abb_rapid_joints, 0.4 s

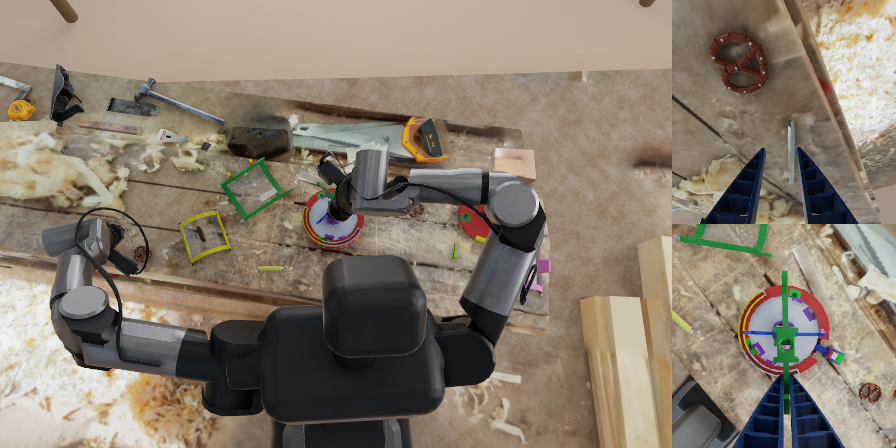R joints -115 -53 88 -109 81 -66 131, 367 -15 210, 19 16 -97, 68 -73 1, 5. L joints -42 95 -68 -67 -77 -47 54, 333 653 59, 17 20 -96, -78 63 -1, 29. Camera -14 33 1271, 30 -2 -95, -5 -100 1
T_ROB_R: MoveAbsJ [-115.1,-52.8,88.4,-109.4,81.3,-66.2,131.1], vmax, fine, tool0;
T_ROB_R: g_MoveTo 4.8;
T_ROB_L: MoveAbsJ [-42.4,94.8,-67.8,-67.1,-77.1,-47.3,53.9], vmax, fine, tool0;
T_ROB_L: g_MoveTo 29.1;

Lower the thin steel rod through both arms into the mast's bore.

T_ROB_R: MoveAbsJ [-114.2,-51.4,89.2,-109.2,83.4,-65.0,134.7], vmax, fine, tool0;
T_ROB_R: g_MoveTo 0.0;
T_ROB_L: g_MoveTo 30.0;
